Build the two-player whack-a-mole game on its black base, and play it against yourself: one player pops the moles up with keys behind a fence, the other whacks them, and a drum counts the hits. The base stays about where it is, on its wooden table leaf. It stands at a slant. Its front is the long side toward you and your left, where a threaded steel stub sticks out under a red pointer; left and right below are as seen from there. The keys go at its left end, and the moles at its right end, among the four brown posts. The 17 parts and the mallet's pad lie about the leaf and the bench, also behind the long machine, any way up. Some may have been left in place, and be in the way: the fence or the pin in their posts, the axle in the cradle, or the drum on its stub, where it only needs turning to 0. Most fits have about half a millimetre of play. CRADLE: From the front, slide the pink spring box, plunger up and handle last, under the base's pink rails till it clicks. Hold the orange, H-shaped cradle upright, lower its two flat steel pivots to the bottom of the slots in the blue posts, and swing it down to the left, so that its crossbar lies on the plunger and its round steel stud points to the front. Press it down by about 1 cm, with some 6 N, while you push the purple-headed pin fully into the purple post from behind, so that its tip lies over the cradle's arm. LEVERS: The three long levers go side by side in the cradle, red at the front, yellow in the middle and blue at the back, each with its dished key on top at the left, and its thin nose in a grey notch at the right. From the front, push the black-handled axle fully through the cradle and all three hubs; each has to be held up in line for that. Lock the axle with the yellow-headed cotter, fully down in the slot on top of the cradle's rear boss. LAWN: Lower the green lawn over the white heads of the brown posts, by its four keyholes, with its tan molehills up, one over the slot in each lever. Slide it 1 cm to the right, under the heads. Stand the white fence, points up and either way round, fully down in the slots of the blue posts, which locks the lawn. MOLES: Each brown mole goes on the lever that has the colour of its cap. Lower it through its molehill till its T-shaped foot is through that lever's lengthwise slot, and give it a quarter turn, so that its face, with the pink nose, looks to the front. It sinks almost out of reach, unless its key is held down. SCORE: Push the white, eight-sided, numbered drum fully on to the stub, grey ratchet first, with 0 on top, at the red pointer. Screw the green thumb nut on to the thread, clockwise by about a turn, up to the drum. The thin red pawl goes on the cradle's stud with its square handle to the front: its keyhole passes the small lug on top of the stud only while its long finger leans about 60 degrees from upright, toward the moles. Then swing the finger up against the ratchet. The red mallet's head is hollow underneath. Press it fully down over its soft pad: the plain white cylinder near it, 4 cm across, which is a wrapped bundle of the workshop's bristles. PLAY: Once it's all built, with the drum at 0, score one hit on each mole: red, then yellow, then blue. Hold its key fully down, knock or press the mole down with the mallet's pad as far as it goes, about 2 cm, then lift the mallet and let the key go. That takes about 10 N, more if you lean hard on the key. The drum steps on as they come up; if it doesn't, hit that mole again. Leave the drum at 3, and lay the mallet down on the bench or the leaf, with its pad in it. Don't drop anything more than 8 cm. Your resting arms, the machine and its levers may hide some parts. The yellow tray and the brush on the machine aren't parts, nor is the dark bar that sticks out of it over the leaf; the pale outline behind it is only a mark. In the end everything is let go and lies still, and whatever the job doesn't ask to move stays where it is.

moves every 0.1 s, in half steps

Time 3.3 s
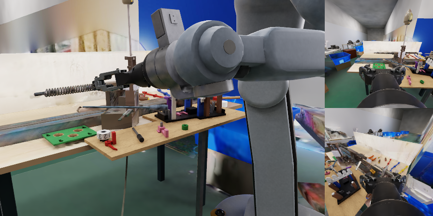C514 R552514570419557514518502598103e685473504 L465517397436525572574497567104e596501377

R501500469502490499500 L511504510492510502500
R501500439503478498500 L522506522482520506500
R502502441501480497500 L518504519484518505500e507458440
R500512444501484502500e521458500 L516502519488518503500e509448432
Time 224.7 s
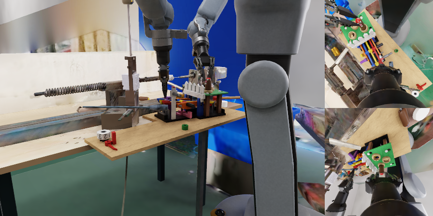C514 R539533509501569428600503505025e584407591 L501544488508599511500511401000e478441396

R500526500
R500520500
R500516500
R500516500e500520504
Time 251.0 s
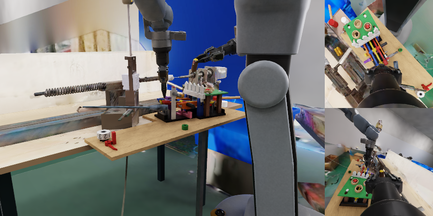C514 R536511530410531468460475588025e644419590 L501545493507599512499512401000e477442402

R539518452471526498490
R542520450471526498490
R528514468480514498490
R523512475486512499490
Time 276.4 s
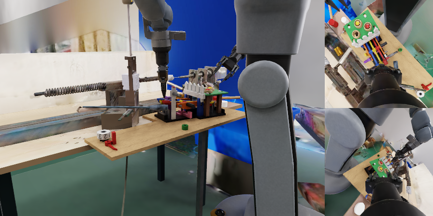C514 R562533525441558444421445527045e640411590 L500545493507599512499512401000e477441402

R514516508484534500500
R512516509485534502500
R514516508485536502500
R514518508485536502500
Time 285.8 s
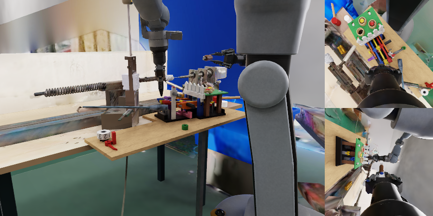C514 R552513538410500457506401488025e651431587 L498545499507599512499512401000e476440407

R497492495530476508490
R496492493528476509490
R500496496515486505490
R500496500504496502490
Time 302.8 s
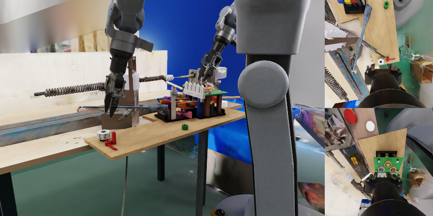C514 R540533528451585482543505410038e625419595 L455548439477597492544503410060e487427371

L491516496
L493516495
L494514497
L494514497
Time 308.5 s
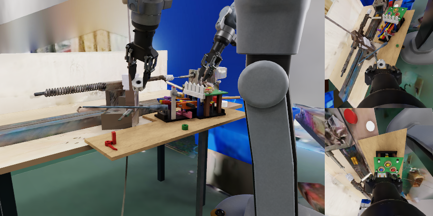C514 R540533528451585482543505410038e625419595 L480523440484587547585536462040e539432333

L567506519528478493490e569478483
L563508521528478493490e562472487
L559512521525478492490
L556514528528478493490
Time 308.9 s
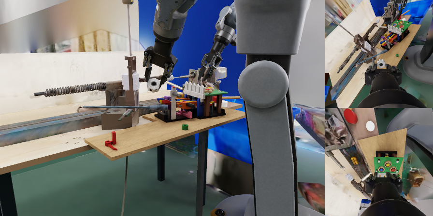C514 R540533528451585482543505410038e625419595 L491524444478576561591538485040e551428330

L552514530531478494490
L551516528530478492490
L547516528530480492490
L545516529530480492490
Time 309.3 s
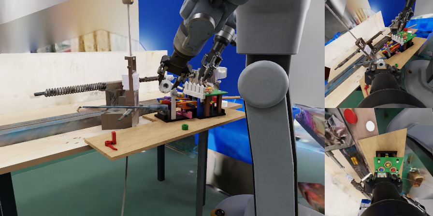C514 R540533528451585482543505410038e625419595 L499526449471564571593536505040e555426330

L540520530530480492490e444498507
L540522530530480492490e413506514
L542526529529482490490
L539526528529482490490
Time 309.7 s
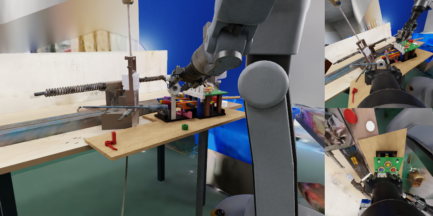C514 R540533528451585482543505410038e625419595 L507529456461545580592526530040e534430335

L534524531529484490490
L536528530528486488490
L530526515516494491490
L526524513512496493490e462558543
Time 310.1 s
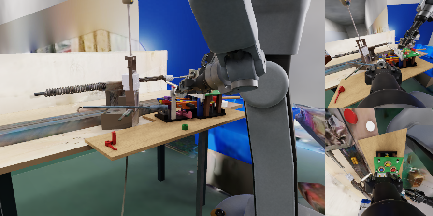C514 R540533528451585482543505410038e625419595 L512533460456534583590514542040e502441354

L513516518518492494490e477564536
L519518521517492493490
L513516514510494494490
L508512514509496495490
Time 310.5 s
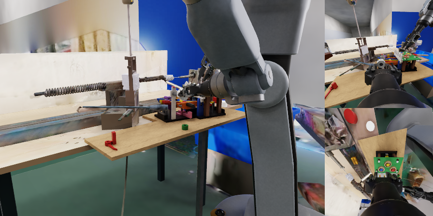C514 R540533528451585482543505410038e625419595 L515536464453528584588505548040e499452360

L503510512507498496490
L504510511505498497490e511522498
L502508511505498497490e515522494
L502510508505498497490
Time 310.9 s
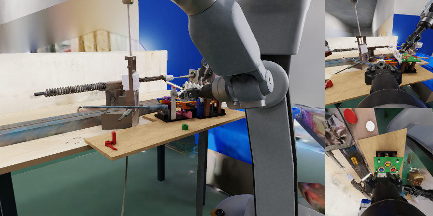C514 R540533528451585482543505410039e625419595 L515538466452526584587501549040e500457361

L501510509506498499490
L502506508
L500502504e508504493
L498498504e508500490
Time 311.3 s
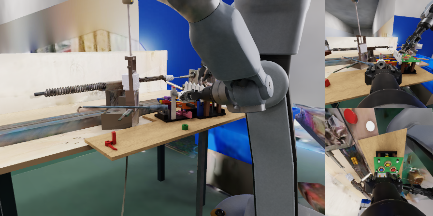C514 R540533528451585482543505410039e625419595 L516539467452524585587499550040e500459362

hold
hold
hold
L499500505
L498502513499500498490
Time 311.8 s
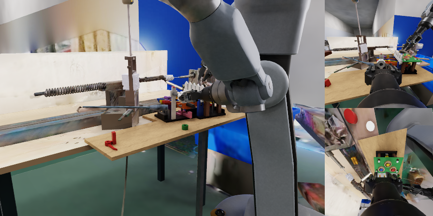C514 R540533528451585482543505410039e625419595 L515539467452524584587499550040e501459362

L497502515
L497496518e507504496
L494496517e509504492
L491498512
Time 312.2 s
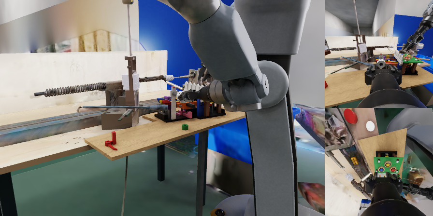C514 R540533528451585482543505410039e625419595 L515539470452525584587499550040e501460361

L494498513
L494498513
L491498517
L491498517e507506496
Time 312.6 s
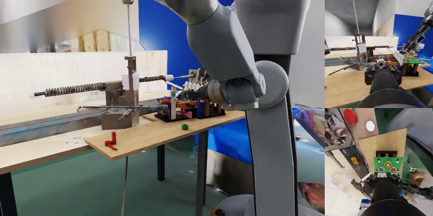C514 R540533528451585482543505410039e625419595 L513539472452525584587499550040e500460362

L491496517e509506492
L493498511
L495498507
L498498504
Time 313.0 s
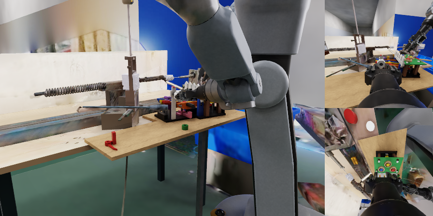C514 R540533528451585482543505410039e625419595 L512539474452525584587499550040e501461362

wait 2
L494498510
L491498517
L494498513
L494498510
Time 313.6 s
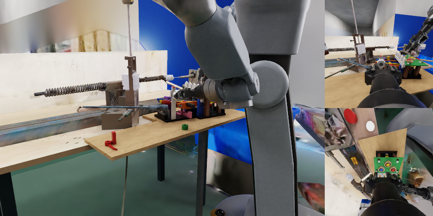C514 R540533528451585482543505410039e625419595 L511539476452525584587499550040e501461363

L494498513e509506495
L492498514e509506492
L494498510
L493498511
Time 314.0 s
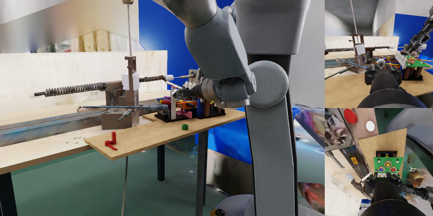C514 R540533528451585482543505410039e625419595 L510539478452525584587499550040e501462362

L492498514
L494498510
L498498504e507504496
Le506504494
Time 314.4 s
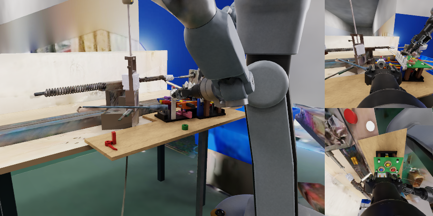C514 R540533528451585482543505410039e625419595 L510539480452525584587498550040e501463362

hold
hold
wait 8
L499498503501500502516
L499498503501500502516
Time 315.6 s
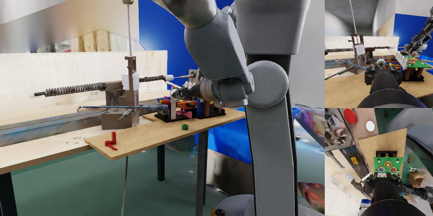C514 R540533528451585482543505410039e625419595 L509539480452524584587499550045e502463362

L499498503500500500513
L502504499
hold
hold
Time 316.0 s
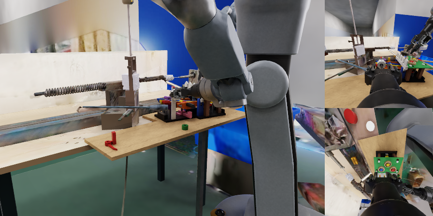C514 R540533528451585482543505410039e625419595 L509539480452524584587499550054e502462362

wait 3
L513494479
L523488461
L526488450
L527488452
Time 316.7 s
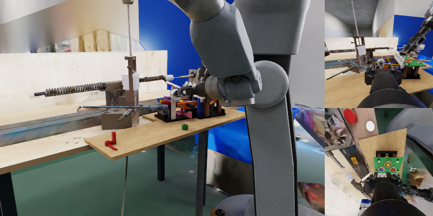C514 R540533528451585482543505410039e625419595 L513537473452524585587500549054e505458357

L521496460486504492500e532452451
L514506469473510486500e534428443
L503498482474508483489
L501496490474506483489
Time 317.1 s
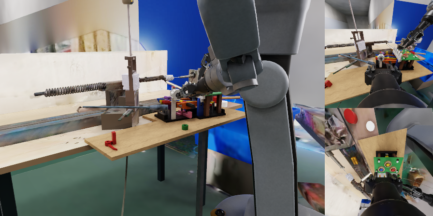C514 R540533528451585482543505410039e625419595 L515539467461544581590499544048e510446348

L504500491473504481492
L500500493475502480500
L499502498476502479500
L499506498475502480500
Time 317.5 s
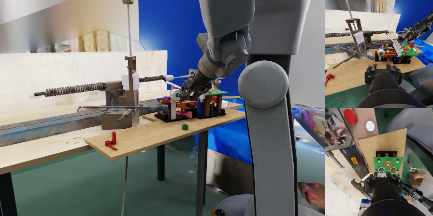C514 R540533528451585482543505410039e625419595 L516542465470564571590494544044e514439344

L497508499473502481500
L497508499472502484500
L498508504471504487500
L498510504471506489500
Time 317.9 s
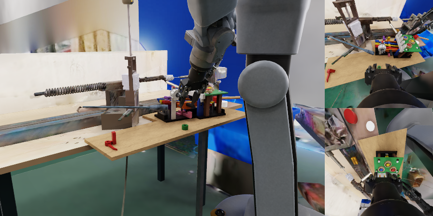C514 R540533528451585482543505410039e625419595 L517546463482583552589492544044e510440348

L496512505470508492500
L496514505468506493500e447538552
L493516504466504494500e441540565
L495518503468504493500
